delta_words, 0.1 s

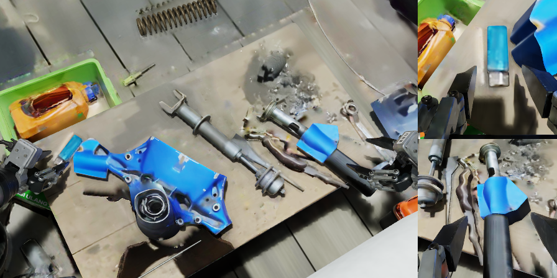R 290 850 281, -56 67 48, 65 0 76, 66. L -319 935 296, 33 76 56, 86 1 -51, 46. Camera 967, 0 94 34, 100 0 0

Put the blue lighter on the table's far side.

R right 0 close 1 L down 20 near 1 tipaway 0 close 4
